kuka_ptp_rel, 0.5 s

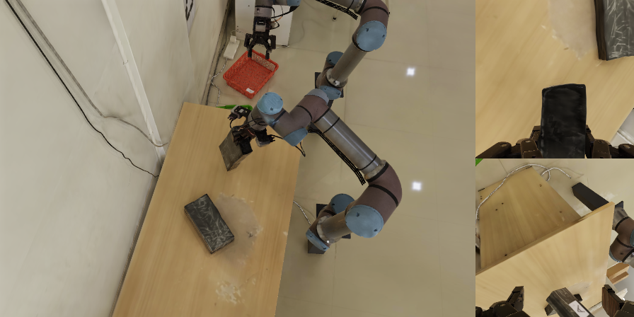R joints 78 -102 91 -68 -43 -72, 420 -163 942, 3 74 -67, -84 38 39, 88. L joints 54 -102 82 -86 -82 30, 459 280 971, 30 -6 -95, 87 44 24, 49. Camera 429 1062 2343, 3 -45 -89, -100 -8 1

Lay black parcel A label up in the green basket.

R: PTP_REL {A1 11.15, A2 13.52, A3 -12.76, A4 8.50, A5 6.51, A6 -13.91}
L: PTP_REL {A1 4.21, A2 7.37, A3 -3.39, A4 4.91, A5 -26.10, A6 9.83}
L: GRIP(8.2)
